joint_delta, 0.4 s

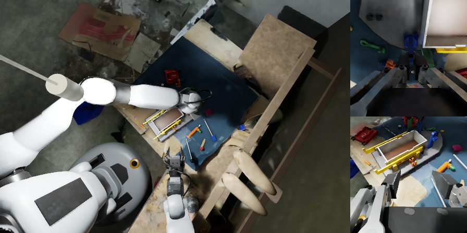R joints 40 41 -120 113 80 11 9, 442 -73 134, 45 63 -63, 81 -58 1, 59. L joints -23 -85 87 -46 -17 38 68, 618 127 79, 3 26 -96, -100 2 -3, 9. Camera 463 -40 1087, 8 11 -99, 81 -59 0

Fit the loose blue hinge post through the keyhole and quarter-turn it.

R500500500500500500500501 L499503500495500500500491
